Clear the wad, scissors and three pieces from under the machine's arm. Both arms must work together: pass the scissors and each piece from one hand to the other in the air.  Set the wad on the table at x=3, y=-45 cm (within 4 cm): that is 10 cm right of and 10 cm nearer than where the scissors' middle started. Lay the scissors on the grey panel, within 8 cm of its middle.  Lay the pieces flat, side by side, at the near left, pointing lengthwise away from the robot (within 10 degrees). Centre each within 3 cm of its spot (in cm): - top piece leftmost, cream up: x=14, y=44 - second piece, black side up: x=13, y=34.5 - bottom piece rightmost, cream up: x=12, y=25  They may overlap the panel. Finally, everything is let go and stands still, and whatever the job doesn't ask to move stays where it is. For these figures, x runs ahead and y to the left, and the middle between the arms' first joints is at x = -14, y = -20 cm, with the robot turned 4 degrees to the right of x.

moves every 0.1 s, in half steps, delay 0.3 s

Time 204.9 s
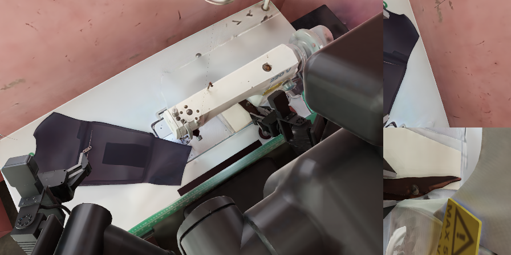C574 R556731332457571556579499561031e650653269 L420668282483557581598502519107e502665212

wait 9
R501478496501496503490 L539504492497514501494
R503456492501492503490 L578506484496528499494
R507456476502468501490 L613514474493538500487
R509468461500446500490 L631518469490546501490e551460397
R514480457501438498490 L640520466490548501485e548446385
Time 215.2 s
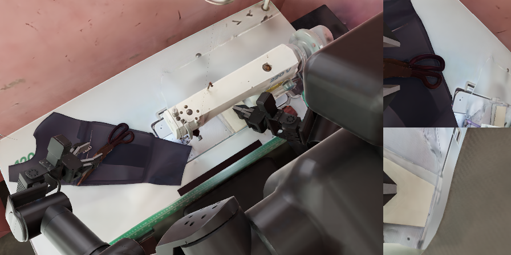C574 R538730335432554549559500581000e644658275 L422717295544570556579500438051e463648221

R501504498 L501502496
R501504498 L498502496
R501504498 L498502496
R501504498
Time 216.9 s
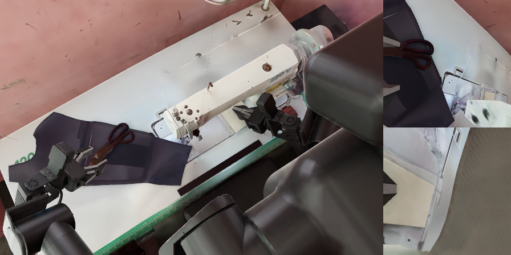C574 R539730334432554549558500581000e645658276 L433706287546568557577502436051e470647202

R527500482 L614456437504506493500e590484423
R519500489 L620462453504508493495e591486438
R512500493 L625466470504508493500
R509482494502494497514 L630474495504508493500
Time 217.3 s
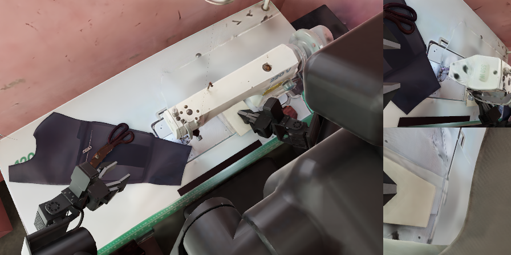C574 R543730330432554549558500581000e649655275 L453696275551565557574502432045e483643184

R508464491504488493506 L630482514504508493500
R507466486507466486506 L630490536503510492500
R507480478510448478500 L627494548502510494500
R509488482514440476505 L627494555504510493500
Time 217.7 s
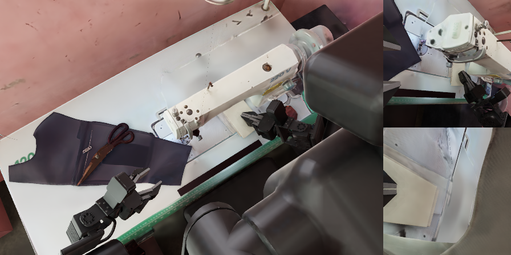C574 R546729328432556547556498583005e652653276 L477690271556561556570502428041e497641175

R503486481514438476505 L627494558504512493500
R505486482514438476508 L624494559504512493500
R502484482513440477506 L623492560506512494500e526538534
R503486481514440476508 L607492552506508494500e528538533
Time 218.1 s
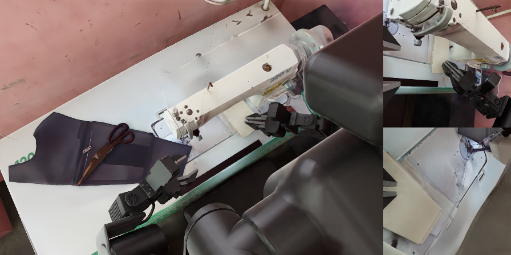C574 R549728322430568521516485598009e660649291 L504690281562558552564500423041e504643175

R503486481514438476506 L593488548506506494500
R502486479513438477509 L552492527503504495500
R502488482513438477506e472498563 L521492512
R495488489508464488500e481502533 L502498504
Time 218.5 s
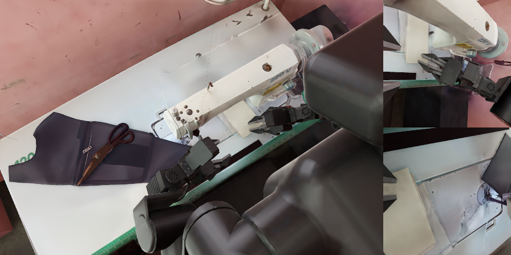C574 R552728318438579501475480595017e661646306 L523690290566556550560501420041e506648180

R488490499504490501500
R493492500
R494492498
R494492498
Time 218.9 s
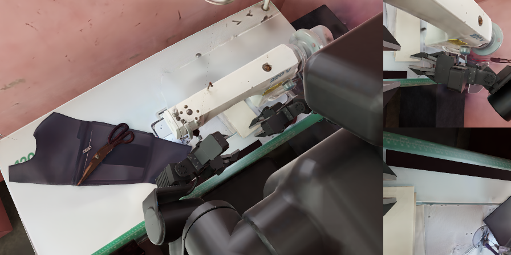C574 R553727315452587488444480581024e657646316 L527689293568555549559501419041e507650182

R494492498
R496496499
hold
hold
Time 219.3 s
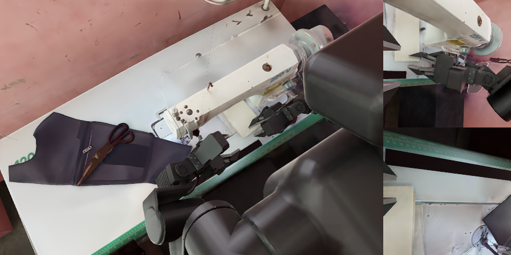C574 R553727315451586488444479580024e657646316 L528689293568554550559500419041e507650182

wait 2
R497516501
R494534501500496500500
R497536501
R499528502
R500514500498500499477
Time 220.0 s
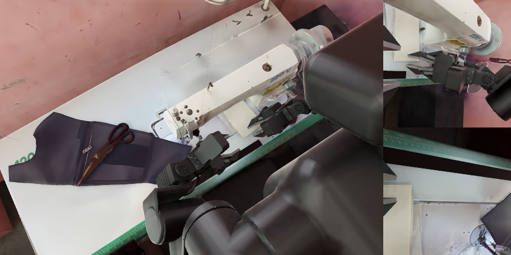C574 R552728315450586488444478580024e657646316 L528689293568554550559500419041e507650182

R500506500498500499477
R500502500500500500486
R500502500500500500492
R501502498500500500492
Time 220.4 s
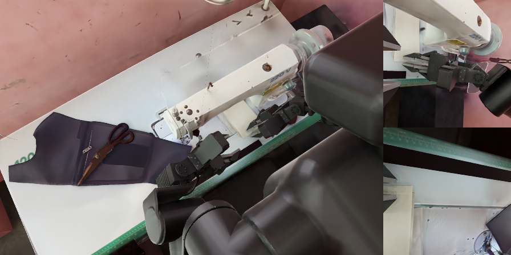C574 R552732315451586487442479579009e655648316 L528689293568554550559500419041e507650182

R501502498498500499492
hold
hold
hold
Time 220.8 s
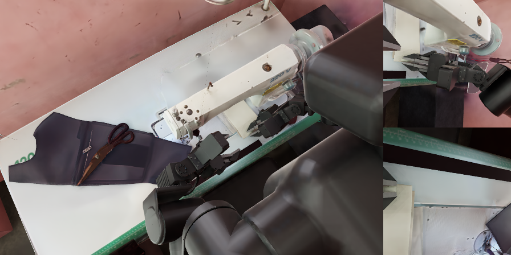C574 R552732315451586487442479579009e655648316 L528689293568554550559500419041e507650182

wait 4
R503474495
R507448490
R497416483497500498492
R489402481490500493492
